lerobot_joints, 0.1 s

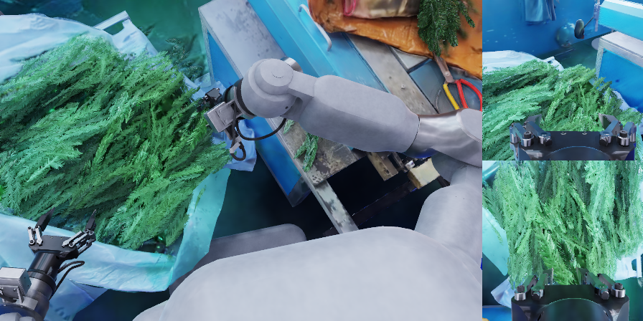R joints -6 51 -37 109 -14 -31 -65, 458 15 130, 25 41 -88, 82 39 41, 35. L joints 120 -70 -69 -136 -27 30 29, 299 324 142, 78 -22 -58, -27 -96 0, 88. Camera 113 -4 1009, 25 -5 -97, -20 -98 0
{"right_j1.pos": -5.9, "right_j2.pos": 50.6, "right_j3.pos": -36.7, "right_j4.pos": 108.7, "right_j5.pos": -14.3, "right_j6.pos": -30.6, "right_j7.pos": -65.1, "right_grip.pos": 40, "left_j1.pos": 119.9, "left_j2.pos": -69.9, "left_j3.pos": -69.2, "left_j4.pos": -136.2, "left_j5.pos": -27.2, "left_j6.pos": 29.8, "left_j7.pos": 29.3, "left_grip.pos": 100}

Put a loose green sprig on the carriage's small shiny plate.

{"right_j1.pos": -9.5, "right_j2.pos": 40.2, "right_j3.pos": -32.1, "right_j4.pos": 119.7, "right_j5.pos": -11.8, "right_j6.pos": -30.4, "right_j7.pos": -65.9, "right_grip.pos": 36, "left_j1.pos": 119.9, "left_j2.pos": -69.9, "left_j3.pos": -69.2, "left_j4.pos": -136.2, "left_j5.pos": -27.2, "left_j6.pos": 29.8, "left_j7.pos": 29.3, "left_grip.pos": 100}
